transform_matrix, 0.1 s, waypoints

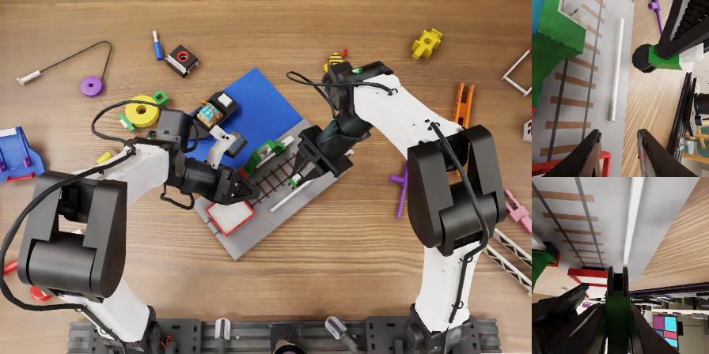R 286 -33 87, -40 57 -72, -77 -63 -7, 16. L 268 59 68, -9 -84 -54, -43 -46 78, 24. Camera 29 21 890, 31 1 -95, -1 -100 -1
right matrix: 0.494 -0.769 -0.404 0.286 -0.522 -0.635 0.570 -0.033 -0.695 -0.071 -0.715 0.087; gripper: 0.016
left matrix: 0.898 -0.431 -0.087 0.268 -0.300 -0.456 -0.838 0.059 0.321 0.779 -0.539 0.068; gripper: 0.024

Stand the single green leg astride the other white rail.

right matrix: 0.423 -0.783 -0.456 0.278 -0.552 -0.622 0.555 -0.031 -0.718 0.017 -0.695 0.076; gripper: 0.000
left matrix: 0.893 -0.442 -0.087 0.267 -0.309 -0.461 -0.832 0.059 0.328 0.770 -0.548 0.068; gripper: 0.023
